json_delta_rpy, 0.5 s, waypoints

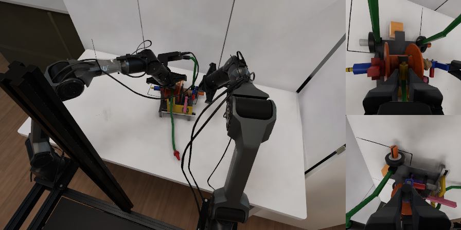R 446 -140 144, 25 46 -85, -93 -12 -34, 15. L 426 -18 144, 42 -24 -88, 9 -95 30, 14. Camera -159 -195 799, 55 16 -82, 29 -96 0

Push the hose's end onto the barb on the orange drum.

{"right": {"position": {"x": -24.4, "y": 6.5, "z": -13.9}, "rotation": {"roll": -0.2, "pitch": 5.1, "yaw": 3.7}, "grip": 0.00}, "left": {"position": {"x": 31.3, "y": 15.1, "z": 13.7}, "rotation": {"roll": -0.8, "pitch": -4.1, "yaw": 1.7}, "grip": 0.00}}
